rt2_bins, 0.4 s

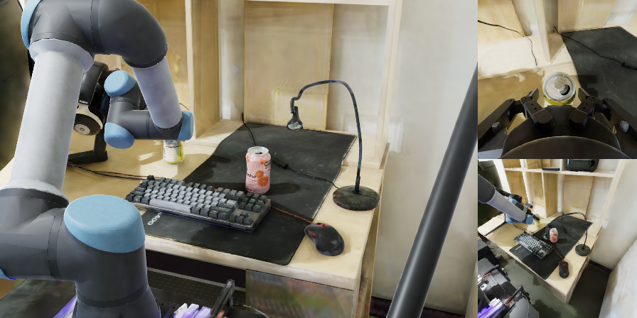R 736 271 88, 68 -15 -72, -21 -98 0, 85. Camera -620 -460 660, 86 33 -39, 36 -93 0

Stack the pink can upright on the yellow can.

0 125 129 143 128 128 128 0
